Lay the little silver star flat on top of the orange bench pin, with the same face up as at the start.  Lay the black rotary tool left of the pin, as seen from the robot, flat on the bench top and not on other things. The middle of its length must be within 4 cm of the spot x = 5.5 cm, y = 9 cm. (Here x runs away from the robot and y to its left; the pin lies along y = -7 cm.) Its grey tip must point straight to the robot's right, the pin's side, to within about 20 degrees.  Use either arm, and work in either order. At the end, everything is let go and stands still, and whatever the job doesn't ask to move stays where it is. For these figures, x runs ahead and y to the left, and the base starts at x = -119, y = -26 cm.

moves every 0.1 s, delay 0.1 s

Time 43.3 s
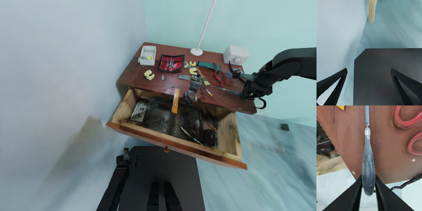C560 R603588314501600498554501584026e642509256 L451690252499587550600501501099e442595173

R499498495
R500500493
R499500494
R500500494
R500500494
R500500494
R500500493
R500500493
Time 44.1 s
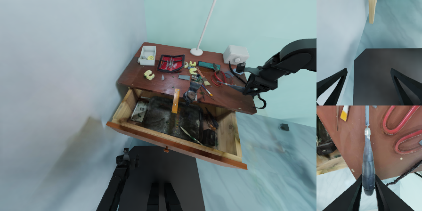C560 R603585315501600500554499584026e642508255 L451690252499587550600501501099e442595173

R499499495
R499499496
R499499496
R499499496
R499499496
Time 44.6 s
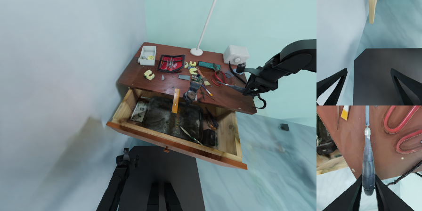C560 R603585315500600500554500584026e643508254 L451690252499587550600501501099e442595173

R500500496
R500500498
hold
hold
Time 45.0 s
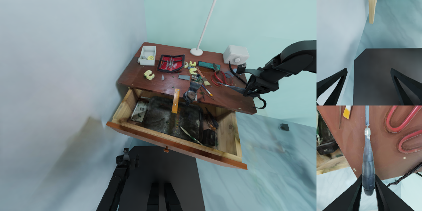C560 R603585314500600500554500584026e643507254 L451690252499587550600501501099e442595173

hold
R493492502500492500490
R486484504500484500490
R482477510502481500490
R478474515503480501490
R479474515503481501490
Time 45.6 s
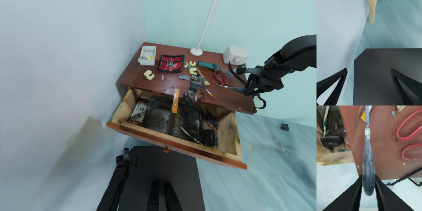C560 R598579313499600497531503595026e642506257 L451690252499587550600501501099e442595173

R481475515503481500490
R481475516503482500490
R482475517503482500490e486479521
R482475517503482500490e484477521
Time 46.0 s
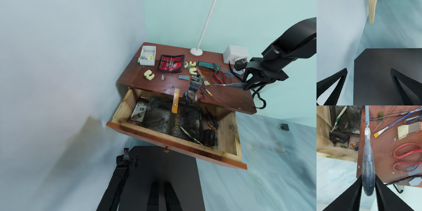C560 R590571314498600498502502600026e638502263 L451690252499587550600501501099e442595173

R485477516502482497490
R483482514501483499490
R481482515502483500490
R479482516503482500490
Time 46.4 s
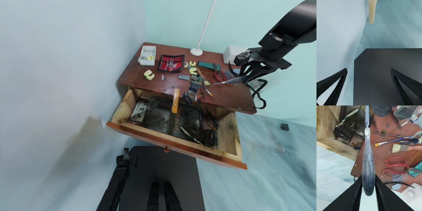C560 R583565316499600497475503597026e632496270 L451690252499587550600501501099e442595173

R476482517503482500490e480485522
R474485517503482499490e478486524
R474486516503482498490
R472491515502482500490
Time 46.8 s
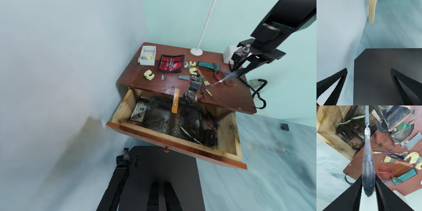C560 R574560319500600498449502586026e626493278 L451690252499587550600501501099e442595173

R470493516502482500490
R468498514501482500490
R466498513502482500490
R466498513502482501490
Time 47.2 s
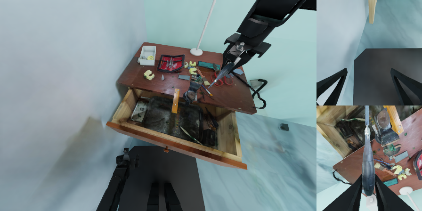C560 R563559321501600499428501569026e618493286 L451690252499587550600501501099e442595173

R466498513501482501490
R464491509501481500490
R463491507503478499490
R463496502501478500490
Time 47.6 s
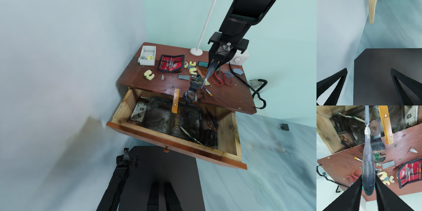C560 R552560327500600499413500549026e607488293 L451690252499587550600501501099e442595173

R462496501500478500490e470487514
R461498501500478500490e464474509
R466499501501478497490
R471496506503479497490
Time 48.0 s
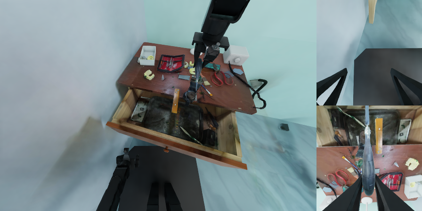C560 R538559328498600498402498522026e596482298 L451690252499587550600501501099e442595173

R470498506502480498490
R470499506502481498490e464481504
R469498507502481498490e464484504
R470496511503481498490
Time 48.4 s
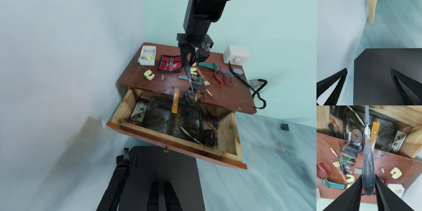C560 R526560328499600498400499492026e583476299 L451690252499587550600501501099e442595173

R469496512502482499490
R469495514503483499490
R468494515503483499490
R468495515503482500490e476504507
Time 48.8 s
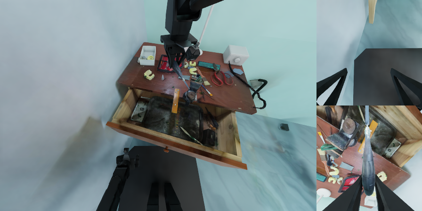C560 R514560329499600497407498464026e573474301 L451690252499587550600501501099e442595173

R469496516504483500490e478507508
R467501512501484502490
R466505511501482500490
R466509514502482500490
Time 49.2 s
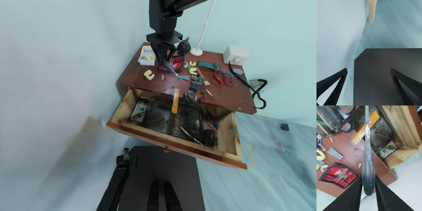C560 R503560332500600498420499440026e565477304 L451690252499587550600501501099e442595173

R466514516502483500490e473521513
R470522516501485500490e475528515
R469526514500487501490
R475518513502490500490
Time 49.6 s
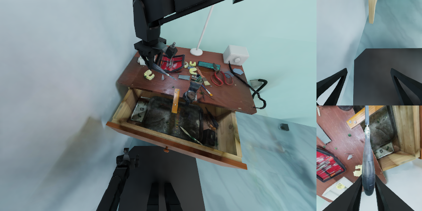C560 R492568336500600498438498422026e556484308 L451690252499587550600501501099e442595173

R476519514502490500490
R477523516502487500490e480529509
R479523515501491500490e482531509
R477526510499491502490
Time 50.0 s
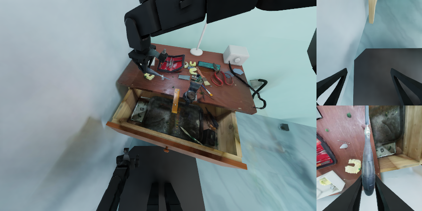C560 R485578339500600498452498412026e548493310 L451690252499587550600501501099e442595173

R476523513502486501490
R481518513502491500490
R490521510502495500490
R496521508502494500490e496524504
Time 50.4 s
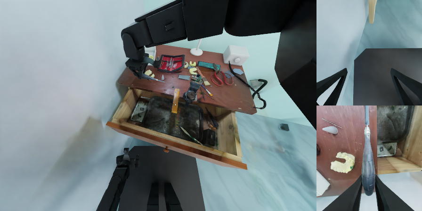C560 R479586341499600499467498406026e543503312 L451690252499587550600501501099e442595173

R497519506501494499490e498525504
R493516502
R496510506
R496506507
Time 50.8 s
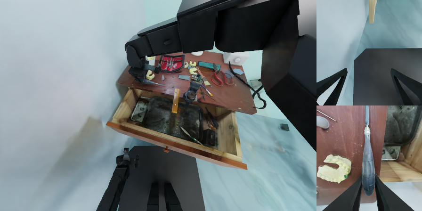C560 R479593341500600498473498404026e543509313 L451690252499587550600501501099e442595173

R496504506
R496506503e498511501
R495507503e498512501
R493506501
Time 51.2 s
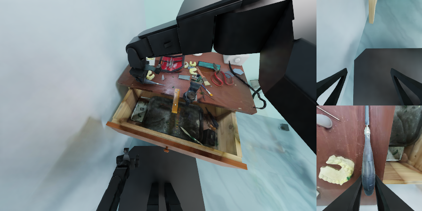C560 R479596341500600498473498404026e543511314 L451690252499587550600501501099e442595173

R496504505
R496504505
R496504504
R496504503
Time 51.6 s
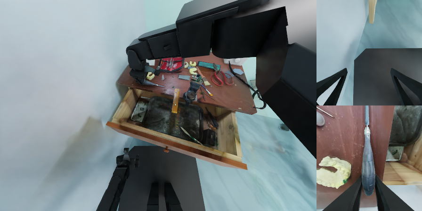C560 R479596342500600499473499404026e543513314 L451690252499587550600501501099e442595173

R497504503
R496504502
R497504502
R497504502
R496504502
R496504502
R496504502
R496504502
R496504502
R497503501
R498503500
R499503499
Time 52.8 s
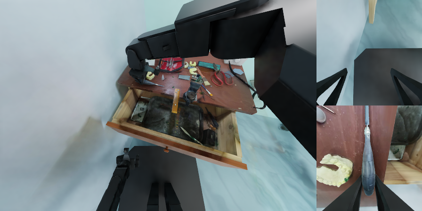C560 R478596343500600499472499404026e542513314 L451690252499587550600501501099e442595173

R499503499
R499503499
R499503499
R499503499
R499503499
R499503499
R499503498
R499502499500500500523
R499501499500500500523
R499498499500500500517
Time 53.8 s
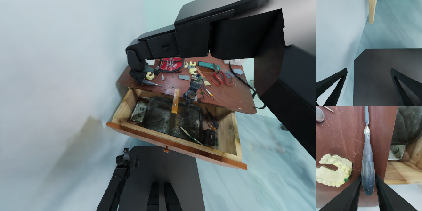C560 R477597342499600499473499404045e542514314 L451690252499587550600501501099e442595173

R502496501
R502489501
R502482501
R501472501
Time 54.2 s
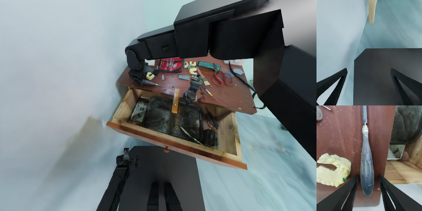C560 R478596342500600499472499404048e542512314 L451690252499587550600501501099e442595173

R499460501
R501446502
R503438502
R503456503
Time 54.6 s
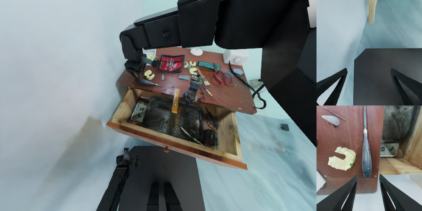C560 R477580342500600498472499404048e543505313 L451690252499587550600501501099e442595173

R502480502
R504497497
R504499496
R504499497
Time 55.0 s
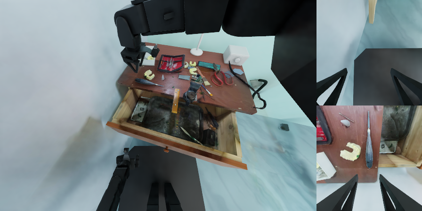C560 R476574344499600501472501404048e545500312 L451690252499587550600501501099e442595173

R504499497
R504499498
R504499498
R504499498
R504498498
R504498498
R504498498
R504498498
R503498498
R503498499
R503498499
R503498499
R503498499
R503498499
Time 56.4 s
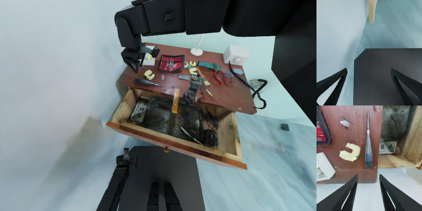C560 R477575343499600500472500404048e545500312 L451690252499587550600501501099e442595173

R502498499
R501498500
hold
hold
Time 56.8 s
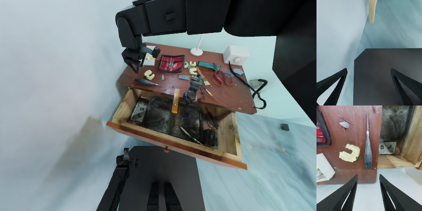C560 R477575343499600500472499404048e546500312 L451690252499587550600501501099e442595173

hold
hold
hold
hold
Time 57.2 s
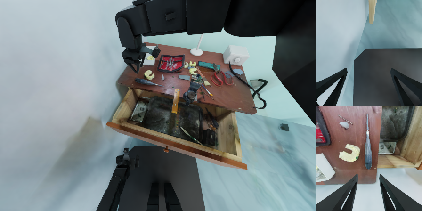C560 R477575343499600500472499404048e546500312 L451690252499587550600501501099e442595173

hold
hold
hold
hold
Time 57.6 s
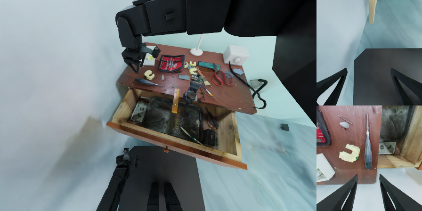C560 R477575343499600500472499404048e546500312 L451690252499587550600501501099e442595173

hold
hold
hold
hold
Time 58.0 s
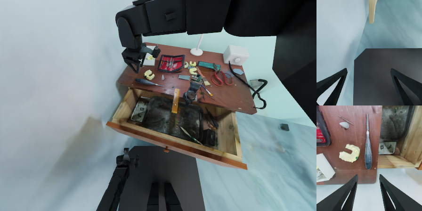C560 R477575343499600500472499404048e546500312 L451690252499587550600501501099e442595173

done
